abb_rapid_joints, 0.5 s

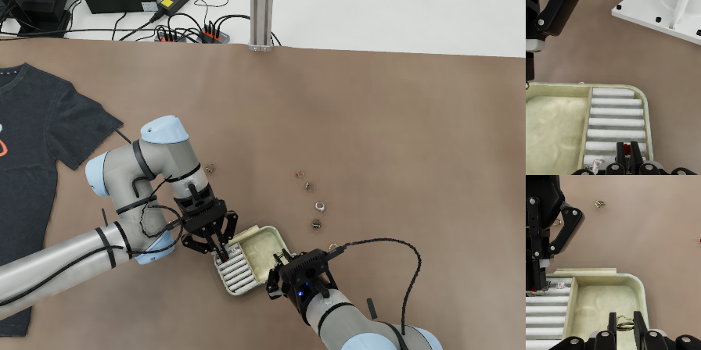R joints 10 -70 100 -44 59 47, 356 -85 80, 62 35 -71, 49 -87 0, 18. L joints -37 -137 -62 -120 -157 79, 364 43 47, -61 -37 -71, -52 85 0, 9. Camera 211 -28 844, 40 -1 -92, 3 -100 3
T_ROB_R: MoveAbsJ [9.7,-70.3,99.8,-44.3,58.9,47.0], vmax, fine, tool0;
T_ROB_R: g_MoveTo 18.3;
T_ROB_L: MoveAbsJ [-36.9,-136.9,-61.7,-119.7,-156.5,79.0], vmax, fine, tool0;
T_ROB_L: g_MoveTo 8.9;

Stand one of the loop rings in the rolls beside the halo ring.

T_ROB_R: MoveAbsJ [9.7,-68.3,100.9,-47.4,58.9,47.0], vmax, fine, tool0;
T_ROB_R: g_MoveTo 0.3;
T_ROB_L: MoveAbsJ [-37.1,-136.5,-62.8,-118.6,-156.7,79.4], vmax, fine, tool0;
T_ROB_L: g_MoveTo 24.1;
